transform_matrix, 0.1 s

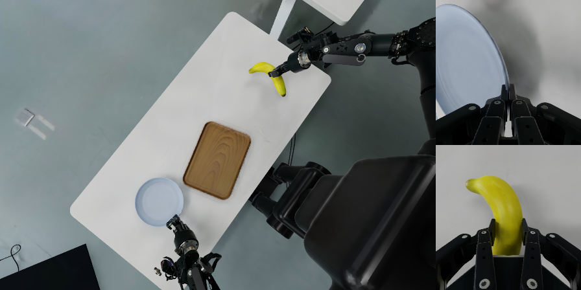R 449 -346 76, 42 15 -90, -22 -94 -26, 39. L 382 387 62, 58 -5 -82, -81 7 -58, 5. Camera 375 137 909, 7 -10 -99, -78 -63 1
right matrix: 0.883 -0.215 0.416 0.449 -0.300 -0.942 0.150 -0.346 0.360 -0.258 -0.897 0.076; gripper: 0.039
left matrix: -0.087 -0.812 0.577 0.382 -0.996 0.070 -0.053 0.387 0.003 -0.579 -0.815 0.062; gripper: 0.005

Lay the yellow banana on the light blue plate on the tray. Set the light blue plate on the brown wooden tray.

right matrix: 0.882 -0.218 0.419 0.450 -0.306 -0.939 0.155 -0.344 0.359 -0.265 -0.895 0.077; gripper: 0.000
left matrix: -0.086 -0.811 0.578 0.383 -0.996 0.069 -0.052 0.387 0.003 -0.581 -0.814 0.063; gripper: 0.000
